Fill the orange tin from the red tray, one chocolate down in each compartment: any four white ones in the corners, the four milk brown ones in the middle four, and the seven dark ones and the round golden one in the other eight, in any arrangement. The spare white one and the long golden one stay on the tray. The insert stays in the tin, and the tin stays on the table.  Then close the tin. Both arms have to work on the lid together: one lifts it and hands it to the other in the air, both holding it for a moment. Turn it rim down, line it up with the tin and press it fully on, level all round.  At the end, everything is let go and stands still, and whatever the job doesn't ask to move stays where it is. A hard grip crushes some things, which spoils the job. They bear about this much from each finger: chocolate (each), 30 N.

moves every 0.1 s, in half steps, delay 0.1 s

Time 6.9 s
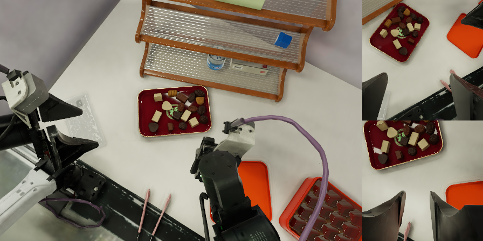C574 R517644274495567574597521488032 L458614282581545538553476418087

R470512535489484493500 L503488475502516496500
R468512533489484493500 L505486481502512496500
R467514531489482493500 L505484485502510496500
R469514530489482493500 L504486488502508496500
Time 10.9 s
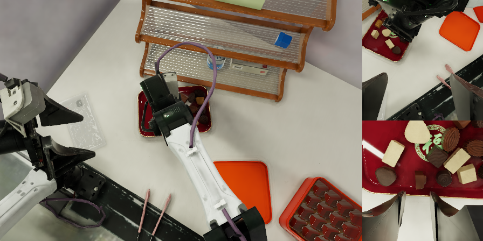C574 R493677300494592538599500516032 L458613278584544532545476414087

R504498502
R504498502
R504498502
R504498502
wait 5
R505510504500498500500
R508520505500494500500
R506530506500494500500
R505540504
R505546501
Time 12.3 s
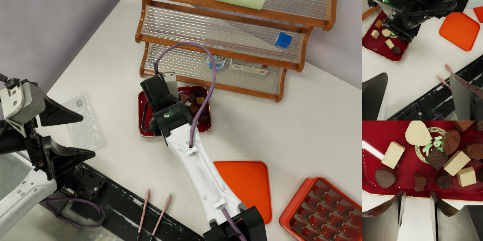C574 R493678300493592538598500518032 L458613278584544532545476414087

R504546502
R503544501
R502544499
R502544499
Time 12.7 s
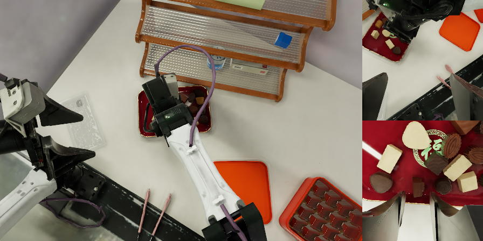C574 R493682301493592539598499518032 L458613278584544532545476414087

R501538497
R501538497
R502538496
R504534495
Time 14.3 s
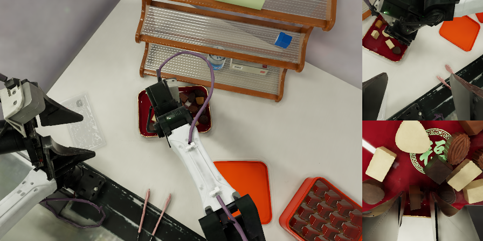C574 R494689301493593537598500518032 L458613278584544532545476414087

R500494500
R500494500
R500494500
R500494500
R500494500
R498494501
R500494500
R500494500
R500494500
R500494500
R500496500
R500494500
R500496500503500501479
R500496500503500501479
R498494501503500501485
R499492503503500501495
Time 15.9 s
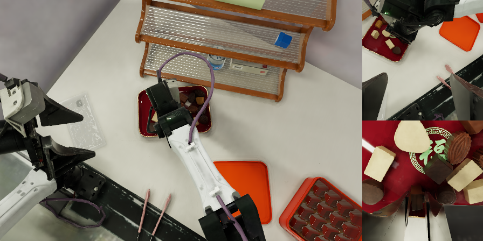C574 R494689301493593537598500518017 L458613278584544532545476414087

R499492503503500501495
R499492503503500501495
R499492503501500502505
R499492503
R499494503
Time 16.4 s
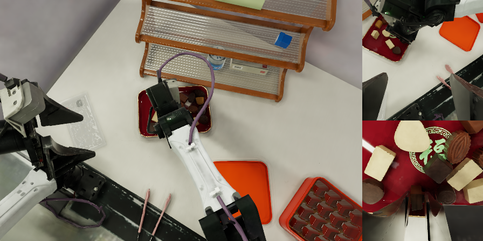C574 R494689300493593537598500519017 L458613278584544532545476414087

R497494502
R498494504
R499494503
R497494502
R498494501
R498496501
R499496503
R499496503
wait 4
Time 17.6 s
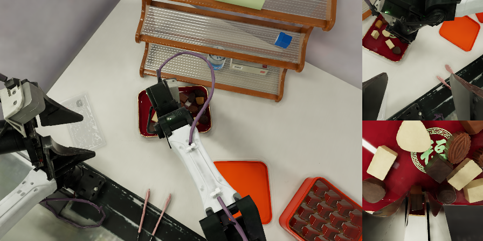C574 R494688301492592537598501519017 L458613278584544532545476414087

hold
hold
hold
R499492498
R496482498
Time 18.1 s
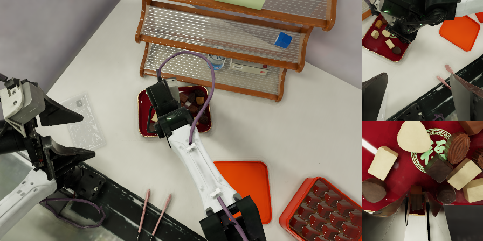C574 R494688301492592537598501519017 L458613278584544532545476414087

R496472498
R495466496
R496452493
R498440492
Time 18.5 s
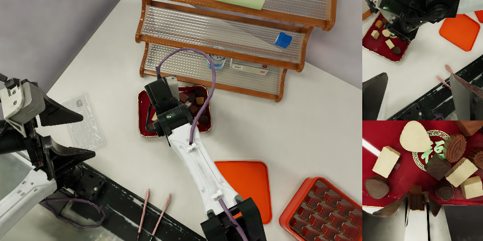C574 R494684301492592538598501519017 L458613278584544532545476414087

R504424491
R512416488
R526428477496502498500
R540444469495504496500
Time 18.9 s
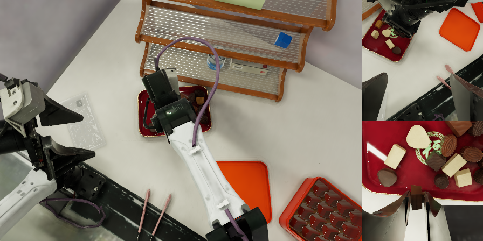C574 R493673302491592539598501519017 L458613278584544532545476414087

R553464461492506495500
R560476459491508496500
R563494453488508496500
R563506450488508496500
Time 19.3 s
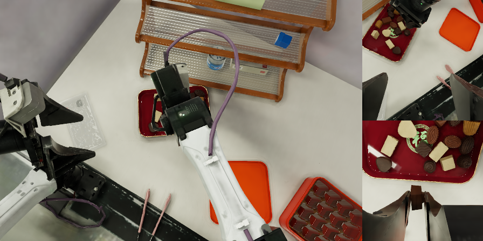C574 R500662299492591541599502515017 L458613278584544532545476414087

R566518446485510495500
R569522444486512497500
R571522448489514497500
R576526447490516499500
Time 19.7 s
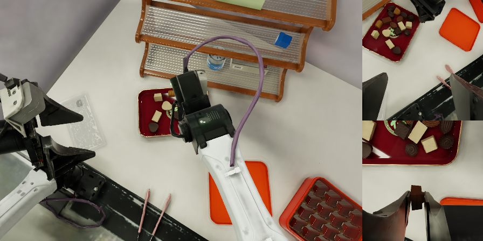C574 R511661292496593537600501509017 L458613278584544532545476414087

R574524453491518501500
R574526456491518501500
R572526457491518501500
R572530452491518501500
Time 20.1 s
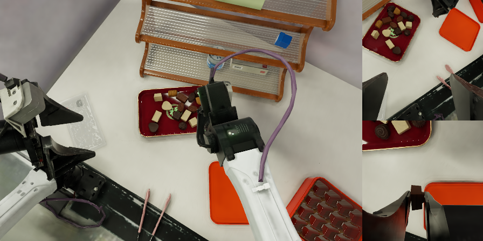C574 R524661284499594533600501500017 L458613278584544532545476414087

R571530450491518501500
R572528449491518501500
R572526452491518501500
R572528452489516502500
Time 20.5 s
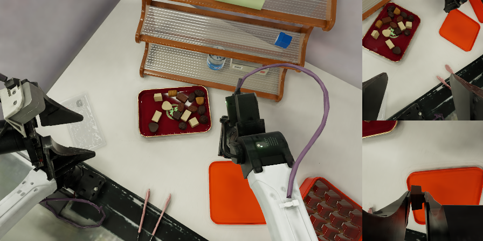C574 R536662278502595531599501489017 L458613278584544532545476414087

R572532449488516500500
R571532448487514501500
R572534445487514501500
R572530445487514501500
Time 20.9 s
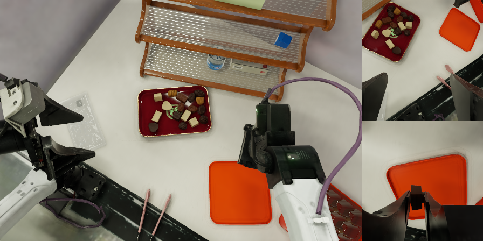C574 R549662272505596529598501479017 L458613278584544532545476414087

R572532441485512502500
R571532439485512502500
R568532435484512505500
R567534434481512504500
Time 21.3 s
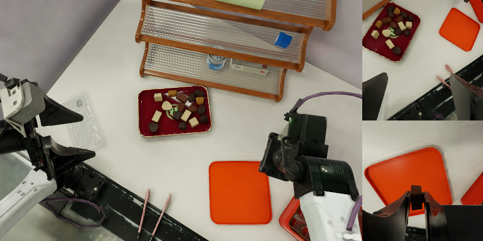C574 R562662266507596527595501469017 L458613278584544532545476414087

R566532435483510506500
R565532433483510506500
R564534431481510507500
R561532431481510507500
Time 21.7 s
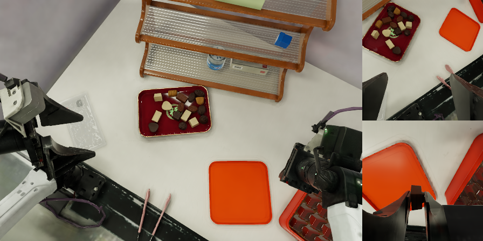C574 R575662259509597524592501460017 L458613278584544532545476414087

R560532433482510509500
R560532433482510509500
R559532434483510510500
R560532436483510510500
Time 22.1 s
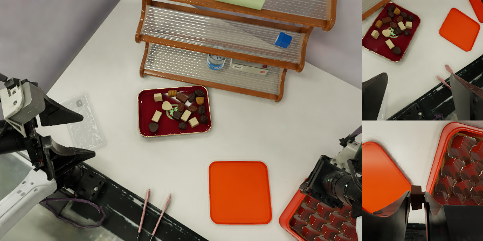C574 R588662251511597520587500452017 L458613278584544532545476414087

R559532439483508510500
R559532443483508510500
R562532448484508512500
R563532453484508512500
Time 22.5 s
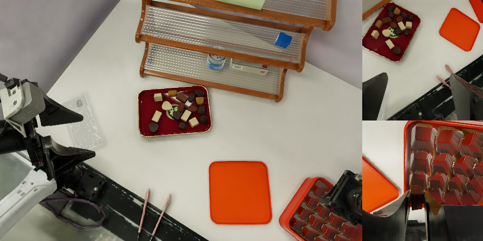C574 R599662242512598516583499444017 L458613278584544532545476414087

R540532466487504513500
R533532469487504513500
R526530473487502513500
R527530475489504513500
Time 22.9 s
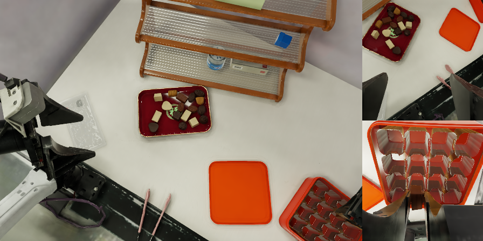C574 R608663236512599512580498439017 L458613278584544532545476414087

R523532477489504513500
R517538478489502513500
R510540485489500513500
R506542487491498512500
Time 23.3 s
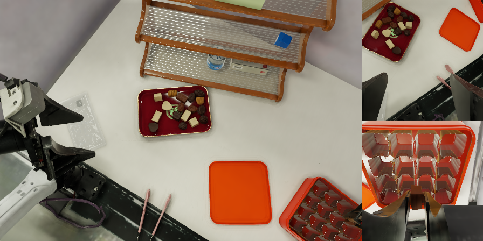C574 R613663233511599511578498437017 L458613278584544532545476414087

R504542488491500512500
R507542489493500511500
R507544491493500511500
R509544492493500511500
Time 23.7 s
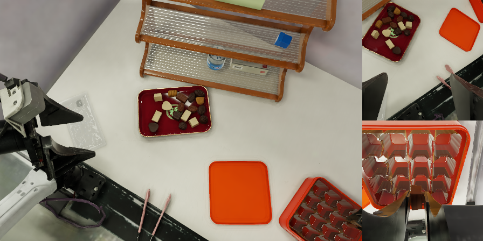C574 R615664231510599510577498437017 L458613278584544532545476414087

R505542497493498509500
R503536501493498509500
R499534503495498508500
R498532501493498509500
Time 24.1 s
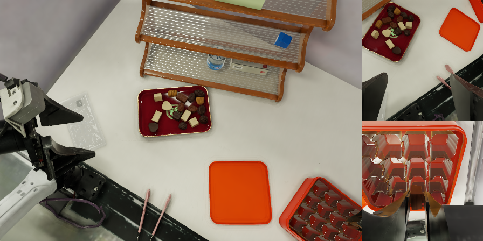C574 R616665230510599509577498436017 L458613278584544532545476414087

R498532501493498509500
R498534501493498509500
R497530502495500508500
R498518501
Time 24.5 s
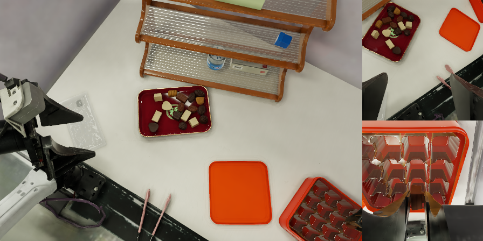C574 R616668230507599507577499437017 L458613278584544532545476414087

R498506501
R497502499
R495502499
R495502499
R495502499
R496502498
R496502498
R496502498
R496502498
R496502498
R496502498
hold
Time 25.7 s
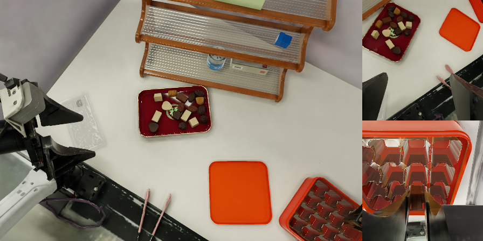C574 R617670231506600507577499437017 L458613278584544532545476414087

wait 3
R498504501
R494508501
R494510501
R496512505
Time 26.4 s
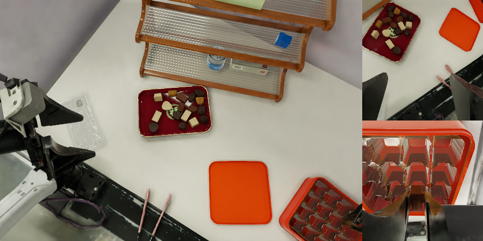C574 R616671230505600506577500436017 L458613278584544532545476414087

R500512507
R501510509
R502512508
R502514508
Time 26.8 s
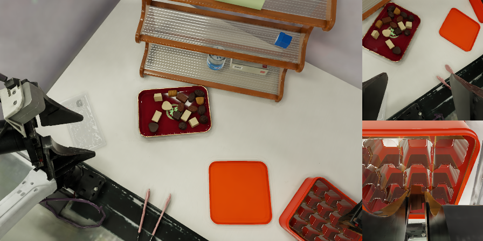C574 R615673230505600506577500436017 L458613278584544532545476414087

R501512506
R500516507
R500516507
R501516506
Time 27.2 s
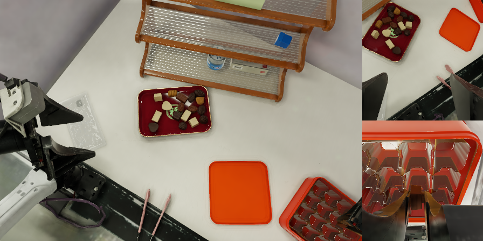C574 R615675230506600506577500436017 L458613278584544532545476414087

R501518506
R502520508
R501518506
R500520507
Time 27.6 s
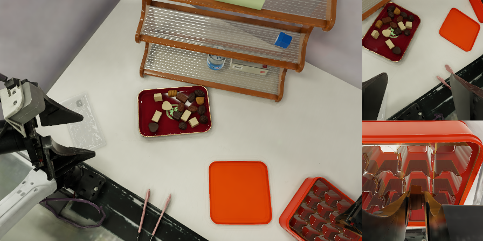C574 R615677230506600507577499436017 L458613278584544532545476414087

R500524507
R499524505
R499526505
R500526507
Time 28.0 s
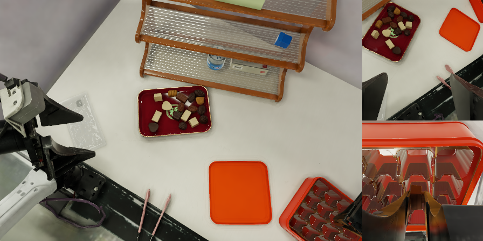C574 R615679230507600507577499436017 L458613278584544532545476414087

R501524506
R500518507
R499514505
R499510505
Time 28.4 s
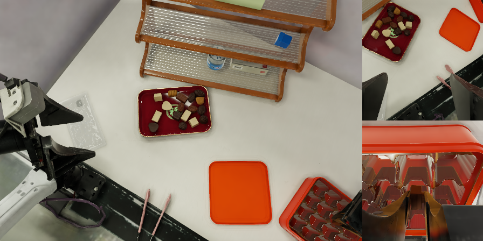C574 R616681230507600507577499436017 L458613278584544532545476414087

R498510504
R498510504
R498508504
R498506504498498501514
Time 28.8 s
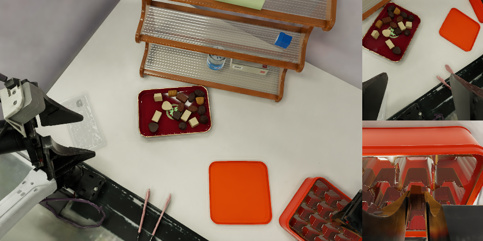C574 R616681230507600507577499436017 L458613278584544532545476414087

R498502504498498501505
hold
R500498500500500500495
hold
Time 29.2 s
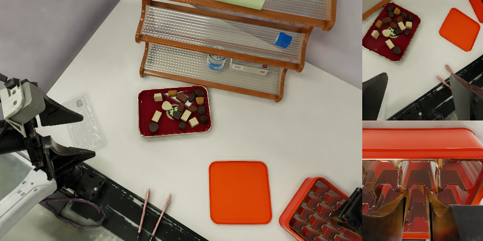C574 R615682231506600507577500436022 L458613278584544532545476414087

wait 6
R502488499
R503478498
R502466496
R506454499
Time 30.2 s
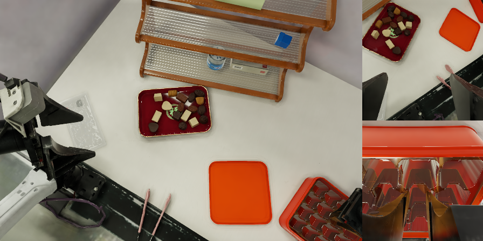C574 R615682230505600506577500436022 L458613278584544532545476414087

R509436499
R509420499
R497410507504500495500
R483406510504500495500
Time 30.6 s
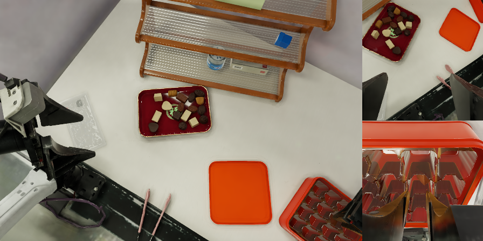C574 R615676231504600505577500436022 L458613278584544532545476414087

R464416517506500494500
R448428526506498494500
R441442533506496494500
R441450533506498494500
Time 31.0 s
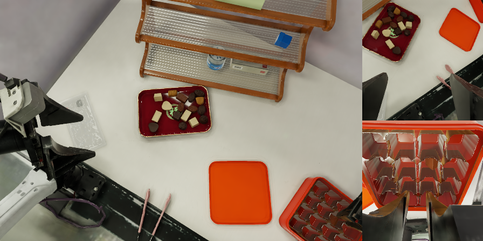C574 R611667234505600507578500437022 L458613278584544532545476414087

R437460535508500493500
R432468539509500492500
R424476541511500491516
R422486540511500491516
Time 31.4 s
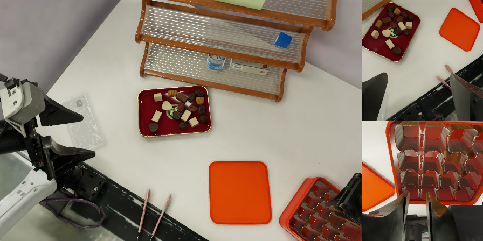C574 R600662240507599510580501440024 L458613278584544532545476414087

R425492543513500490512
R430494547513500487500
R434494549515502486500
R435492551517502485500
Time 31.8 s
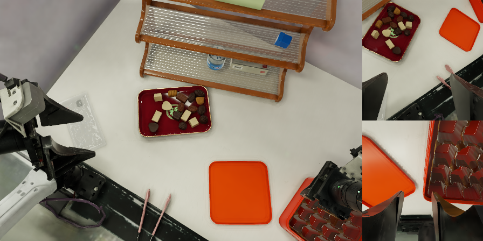C574 R586662247507599514582502443037 L458613278584544532545476414087

R437492550517504485500
R438492552517504485500
R438492552517504485500
R438492552517504485500
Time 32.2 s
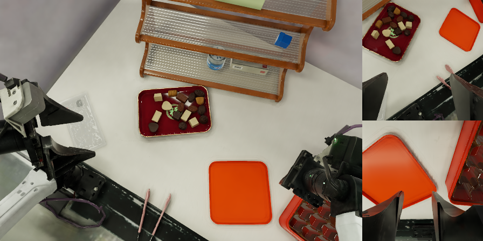C574 R574662254510598519584502446037 L458613278584544532545476414087

R438494552517504485500
R440494552518504484500
R439496553520504486500
R440498555518504487500
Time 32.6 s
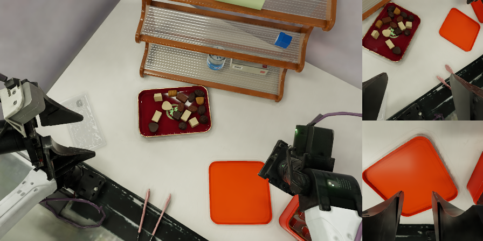C574 R561662261513596525586502449037 L458613278584544532545476414087

R441500557518504487500
R440504559515504486500
R440502567518504487500
R438496572521504488500
